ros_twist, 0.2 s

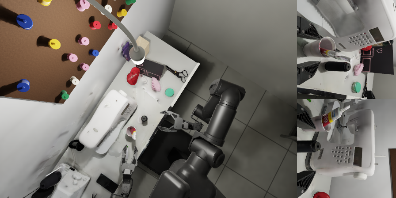R 247 -225 187, 88 41 -24, 42 -91 -1, 86. L 294 27 180, 45 -73 -51, -87 -48 -8, 50. Camera 316 -211 1154, 6 -9 -99, -82 -57 0

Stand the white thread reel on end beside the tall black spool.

right_twist: {linear: {x: 0.001, y: -0.009, z: 0.004}, angular: {x: -0.02, y: 0.04, z: 0.04}}
right_gripper: {position: 0.086}
left_twist: {linear: {x: 0.000, y: 0.000, z: 0.000}, angular: {x: 0.00, y: 0.00, z: 0.00}}
left_gripper: {position: 0.050}
